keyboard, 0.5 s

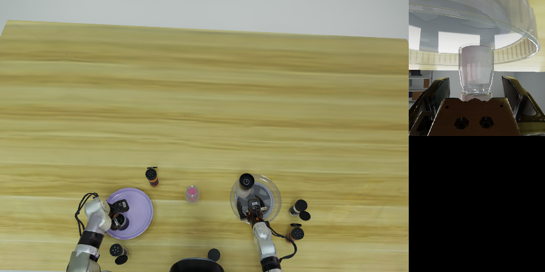R 182 1153 305, -18 46 87, -98 0 -21, 61. L -295 1113 223, 9 100 4, -49 1 87, 61. Camera 1218, 2 90 44, 100 -2 0

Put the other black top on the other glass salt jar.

L> d3 f32 w2 z18
